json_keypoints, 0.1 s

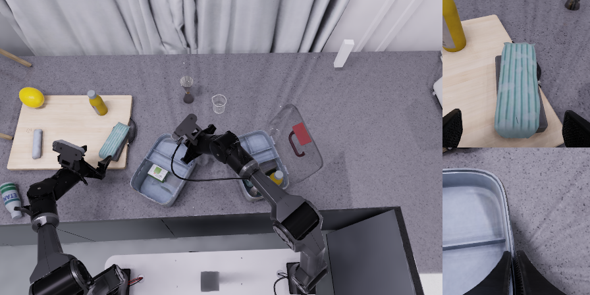R 396 55 92, 37 49 -79, 79 -61 -1, 3. L 364 334 97, 75 -34 -57, -41 -91 0, 79. Camera -1 0 1013, 38 -5 -92, -4 -100 4
{"right": {"points": [352.0, -3.0, 187.6, 386.7, 62.5, 92.5, 405.0, 48.3, 92.2]}, "left": {"points": [275.0, 374.8, 165.7, 344.0, 289.2, 96.7, 385.0, 379.2, 96.9]}}

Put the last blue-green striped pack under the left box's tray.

{"right": {"points": [353.5, -2.2, 186.6, 387.1, 60.8, 89.6, 403.1, 48.8, 89.4]}, "left": {"points": [276.6, 373.2, 164.6, 344.8, 286.6, 95.7, 386.6, 377.1, 95.5]}}
